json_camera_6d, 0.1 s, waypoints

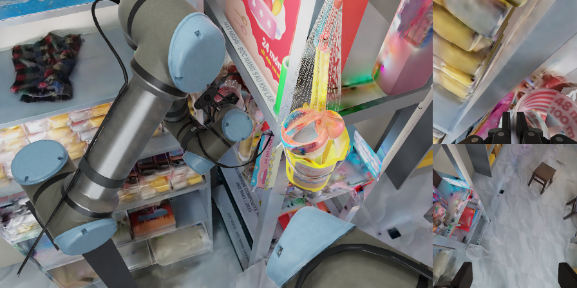R 349 147 555, 35 26 90, 65 63 -43, 88. L 1 -117 1284, -17 -26 95, 70 -72 -7, 10. Camera 1197, 0 -57 -82
{"right": {"position": [0.349, 0.147, 0.555], "rotation": [0.676, -0.735, -0.050, 0.649, 0.626, -0.432], "gripper": 0.088}, "left": {"position": [0.001, -0.117, 1.284], "rotation": [-0.698, -0.648, -0.304, 0.695, -0.716, -0.069], "gripper": 0.010}}

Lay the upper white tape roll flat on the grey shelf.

{"right": {"position": [0.349, 0.147, 0.555], "rotation": [0.676, -0.735, -0.050, 0.649, 0.626, -0.432], "gripper": 0.088}, "left": {"position": [-0.009, -0.102, 1.200], "rotation": [-0.673, -0.705, -0.224, 0.725, -0.689, -0.012], "gripper": 0.000}}
